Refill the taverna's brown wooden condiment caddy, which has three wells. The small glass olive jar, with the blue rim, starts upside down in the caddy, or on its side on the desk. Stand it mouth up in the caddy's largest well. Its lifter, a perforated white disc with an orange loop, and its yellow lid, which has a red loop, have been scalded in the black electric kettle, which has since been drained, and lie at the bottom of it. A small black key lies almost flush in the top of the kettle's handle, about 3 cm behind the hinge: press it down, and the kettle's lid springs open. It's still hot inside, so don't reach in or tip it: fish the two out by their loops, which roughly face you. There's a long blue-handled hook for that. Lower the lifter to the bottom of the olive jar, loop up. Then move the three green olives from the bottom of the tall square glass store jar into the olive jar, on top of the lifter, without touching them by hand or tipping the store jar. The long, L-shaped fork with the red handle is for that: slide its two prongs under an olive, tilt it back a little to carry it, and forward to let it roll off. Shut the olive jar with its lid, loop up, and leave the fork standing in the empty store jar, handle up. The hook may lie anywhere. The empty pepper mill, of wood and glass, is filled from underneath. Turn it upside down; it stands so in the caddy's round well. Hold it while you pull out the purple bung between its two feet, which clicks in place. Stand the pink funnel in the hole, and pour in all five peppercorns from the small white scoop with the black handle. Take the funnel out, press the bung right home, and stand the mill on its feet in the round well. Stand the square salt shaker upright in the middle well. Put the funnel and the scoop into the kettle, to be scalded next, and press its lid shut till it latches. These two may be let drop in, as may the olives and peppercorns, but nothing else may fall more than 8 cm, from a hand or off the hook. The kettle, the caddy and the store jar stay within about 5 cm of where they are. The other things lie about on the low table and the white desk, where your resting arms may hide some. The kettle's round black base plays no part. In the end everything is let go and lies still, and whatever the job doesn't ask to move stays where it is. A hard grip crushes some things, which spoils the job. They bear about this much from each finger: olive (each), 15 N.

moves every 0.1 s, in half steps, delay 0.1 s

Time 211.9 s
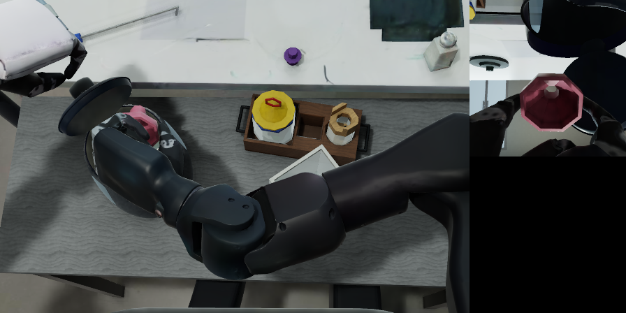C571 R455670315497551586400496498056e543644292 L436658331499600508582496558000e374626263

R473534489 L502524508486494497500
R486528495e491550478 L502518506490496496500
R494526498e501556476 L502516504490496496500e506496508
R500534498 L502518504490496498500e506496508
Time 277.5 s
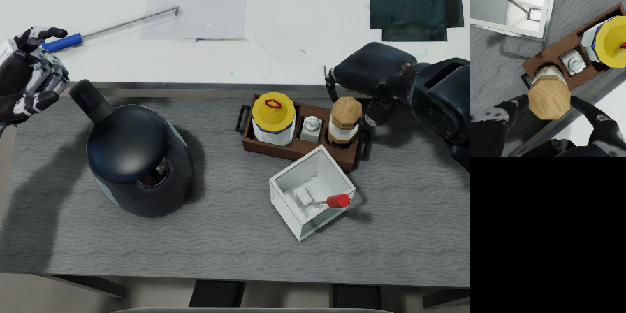C571 R527697332490599490431501573041e587666272 L440641325588460475516475596061e390680247

R504522498
R500500500500500500490
hold
hold
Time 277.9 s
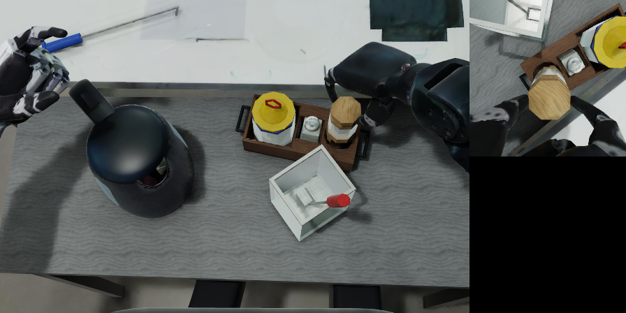C571 R526697332490599490431500573041e587666271 L440641325588460475516475596061e390680247

hold
R500504498
R502504496
R502504494
R502502492
R502506494
R502510494
R500510494
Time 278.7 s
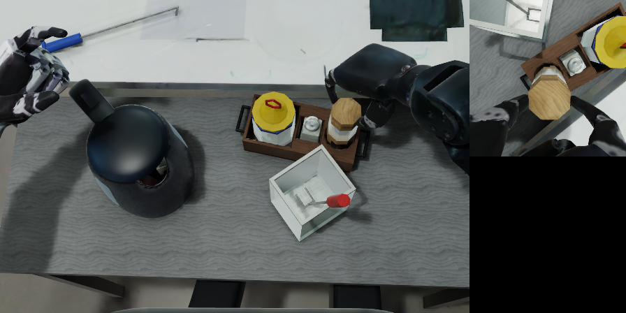C571 R527698332490599490432501573041e587667271 L440641325588460475516475596061e390680247

R500510496
R500512498
R500516498
R502518498
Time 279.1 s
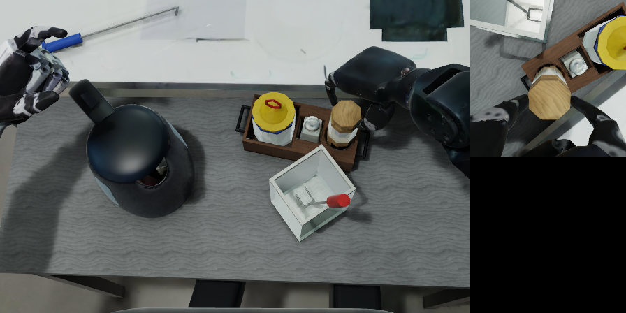C571 R527699332490599490432501573041e587667270 L440641325588460475516475596061e390680247

R502520498
R500520498
R500522498
R502518498
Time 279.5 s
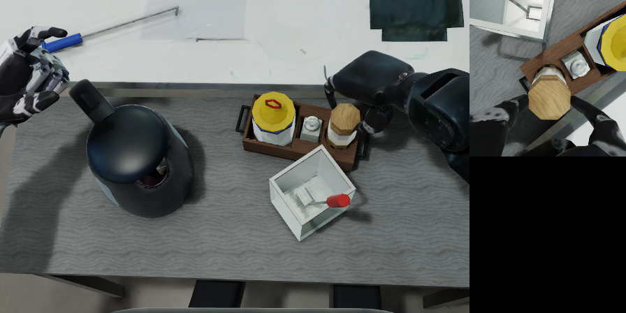C571 R527701332490599490432501573041e587668270 L440641325588460475516475596061e390680247

R502518498
R500518498
R500518496
R500518496
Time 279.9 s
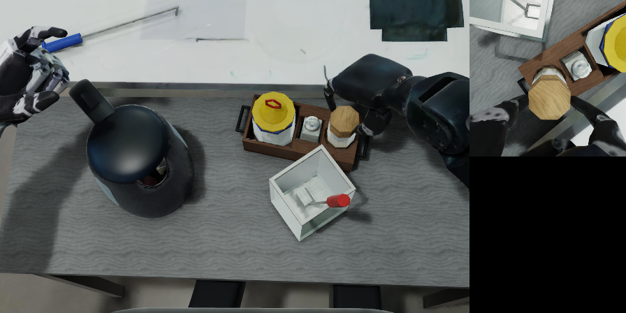C571 R527704332490599490432501573041e587670269 L440641325588460475516475596061e390680247

R502520498
R500518498
R500518498
R500518496
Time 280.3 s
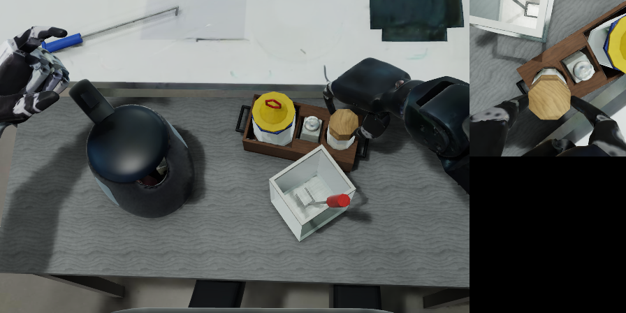C571 R527707332490599490432501573041e586670269 L440641325588460475516475596061e390680247

R500518496
R500514498
R502512498
R500500500
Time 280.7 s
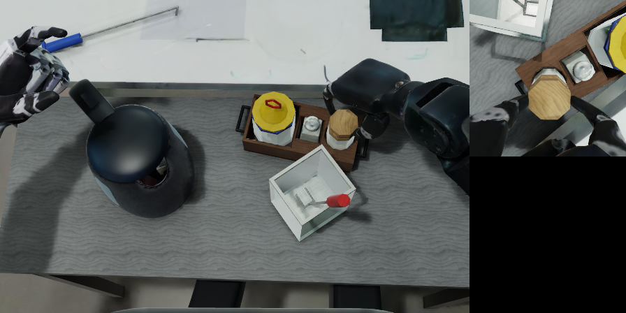C571 R527707332490599490431500573041e586671268 L440641325588460475516475596061e390680247

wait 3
R500502498500500500528
R500502500500500500528
R500502500500500500523
R500500500500500500506
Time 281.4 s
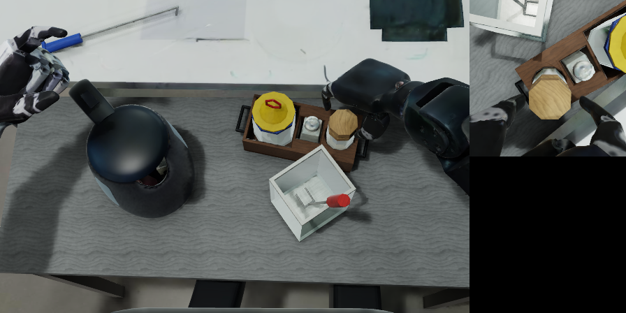C571 R527708332490599490431500573055e586671268 L440641325588460475516475596061e390680247

hold
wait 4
R500470498
R502440498
R518416497
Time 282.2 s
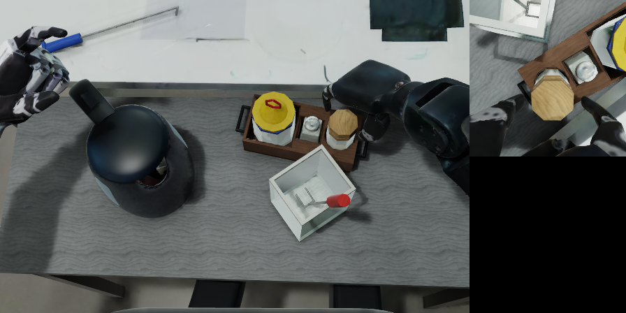C571 R527706331491599488432502573058e587670268 L440641325588460475516475596061e390680247

R542406502
R566424501
R576444500
R580456496
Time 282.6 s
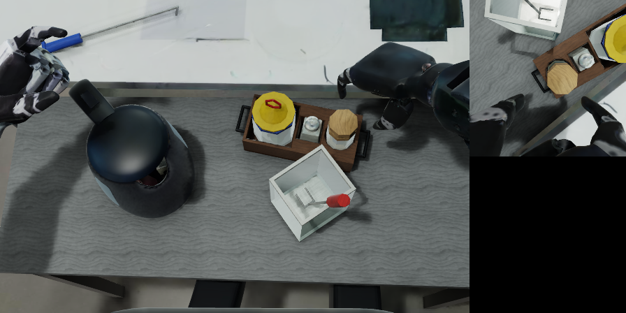C571 R533692330489599489431501573058e593664269 L440641325588460475516475596061e390680247

R554472495
R556472495
R558470491e549460482
R564470491e551456480
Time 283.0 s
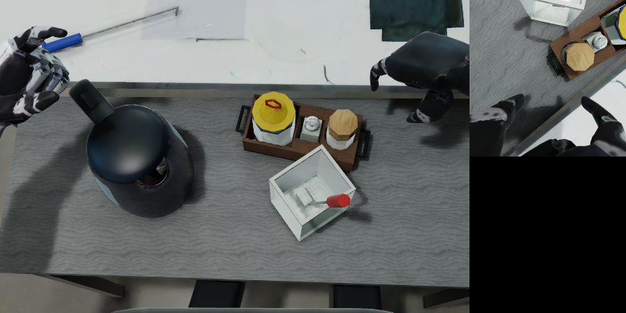C571 R543686329489599489431500573058e600659267 L440641325588460475516475596061e390680247

R560470497
R546474498
R536478496
R530480499
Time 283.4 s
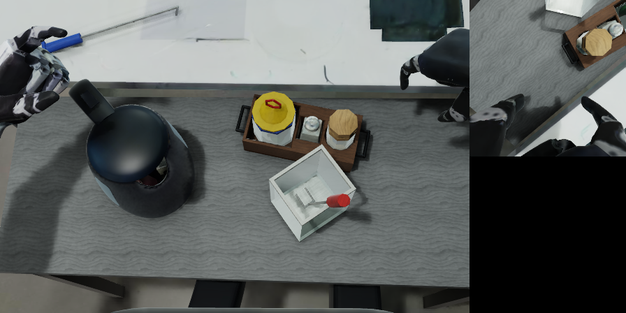C571 R552682328490599489431501573058e606654264 L440641325588460475516475596061e390680247

R526484499
R522488497e520474493
R522488499e520472493
R524488501
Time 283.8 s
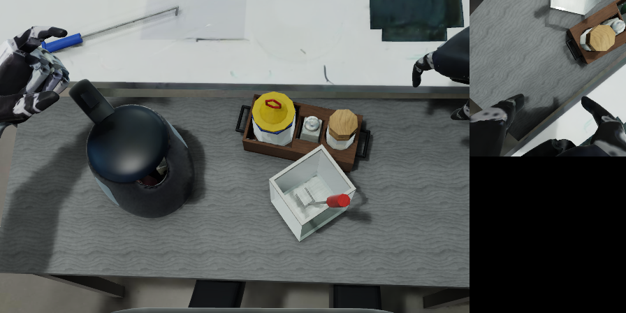C571 R555680327489599490431500572058e609651262 L440641325588460475516475596061e390680247

R522486501
R516488501
R512492501
R508494502
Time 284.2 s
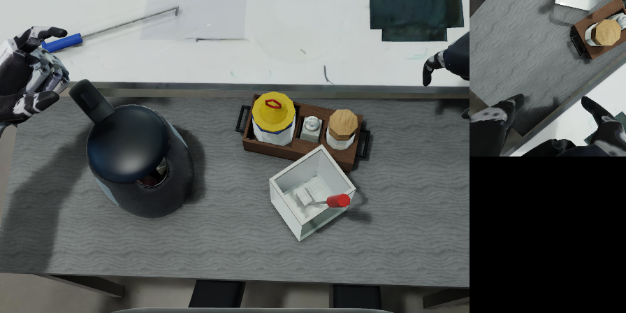C571 R558679327490599490431501572058e611649262 L440641325588460475516475596061e390680247

R504496500
R504496500
R504496500
R504498500
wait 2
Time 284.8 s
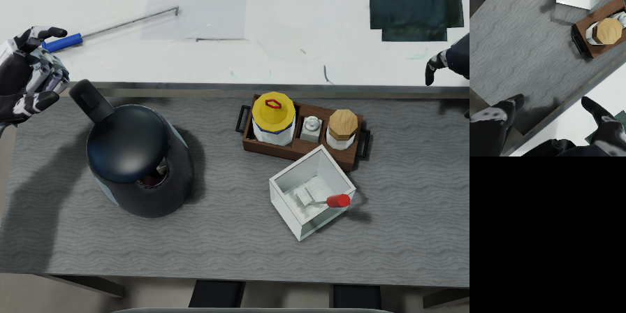C571 R558679327490599490431501572058e611649261 L440641325588460475516475596061e390680247

hold
hold
hold
hold
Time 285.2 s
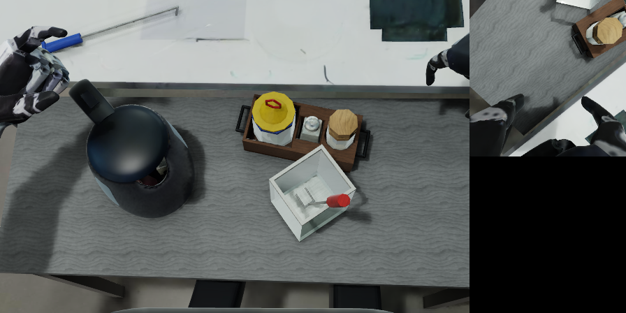C571 R558678327490599490431501572058e611648261 L440641325588460475516475596061e390680247

hold
hold
hold
hold
